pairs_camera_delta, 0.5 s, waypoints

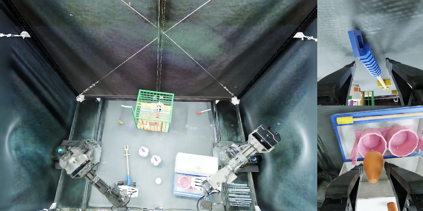R 238 435 997, -2 44 90, -98 -16 5, 33. L -183 476 1113, 3 2 100, -100 -8 3, 50. Camera 1234, 2 -44 -90

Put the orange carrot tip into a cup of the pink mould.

R: position x=-1 y=+10 z=+19 rotation rx=+0.5 ry=-0.4 rz=-1.6 grip=-5 | L: rotation rx=+0.1 ry=-0.1 rz=+0.0
